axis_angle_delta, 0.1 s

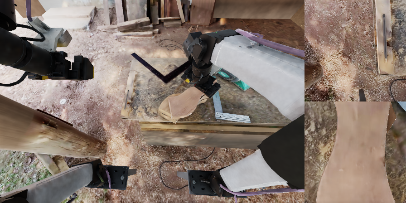R 362 -174 156, 25 -29 -92, -72 -69 2, 93. L 274 270 309, 48 -1 -88, 1 -100 2, 94. Camera 40 9 545, 52 5 -85, 5 -100 -3

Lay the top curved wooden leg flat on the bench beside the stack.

right position: 0.8 -0.2 -3.0; rotation: 0.50 0.09 0.86 1.8; gripper: 9.4
left position: 0.0 0.0 0.0
